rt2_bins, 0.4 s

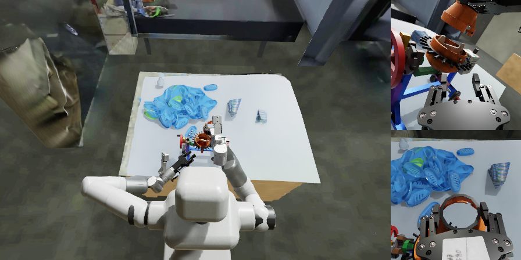R 485 -63 283, 90 10 -42, 11 -99 0, 61. L 359 52 164, 68 -72 11, -67 -55 49, 40. Camera -122 19 1243, 51 1 -86, 3 -100 1

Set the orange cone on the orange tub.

0 109 148 125 127 127 136 76 128 128 128 128 128 128 109
